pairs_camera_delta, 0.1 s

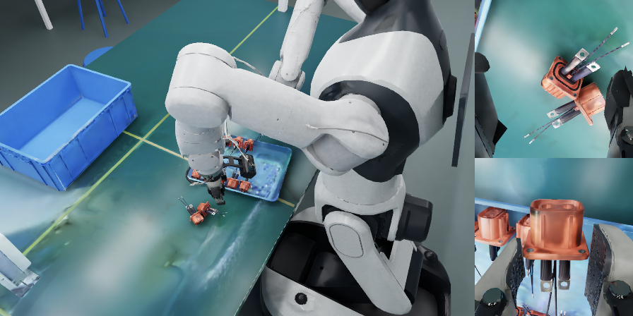R 98 -117 1294, -22 53 82, 93 36 2, 40. L -55 103 1081, 14 53 84, 16 82 -55, 68. Camera 980, 0 -66 -75

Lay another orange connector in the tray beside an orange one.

R: position x=+3 y=+12 z=-7 rotation rx=-0.5 ry=+0.3 rz=+0.8 grip=-16 | L: position x=-12 y=+3 z=-6 rotation rx=-2.4 ry=+5.9 rz=+7.4 grip=-1
